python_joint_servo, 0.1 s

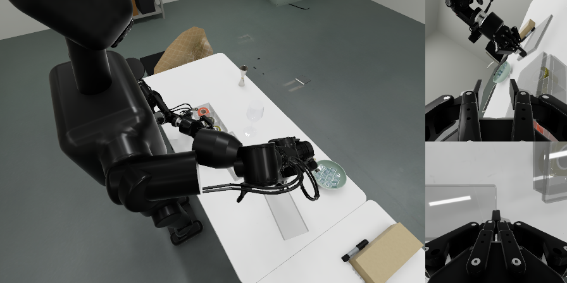R joints 87 -23 -44 48 -12 49 -19, 428 -276 62, 2 9 -100, 19 98 9, 2. L joints -24 19 -5 -86 17 -6 -37, 313 -29 140, 59 -81 -1, -47 -33 -82, 38. Camera 49 -468 846, 28 50 -82, 88 -48 0
right.servo_j([1.514, -0.398, -0.760, 0.837, -0.209, 0.863, -0.326])
right.gripper.move(0.002)
left.servo_j([-0.412, 0.329, -0.084, -1.503, 0.297, -0.102, -0.646])
left.gripper.move(0.038)

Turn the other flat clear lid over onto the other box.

right.servo_j([1.600, -0.581, -0.703, 0.944, -0.194, 0.900, -0.201])
right.gripper.move(0.000)
left.servo_j([-0.341, 0.305, -0.234, -1.570, 0.151, -0.172, -0.569])
left.gripper.move(0.040)
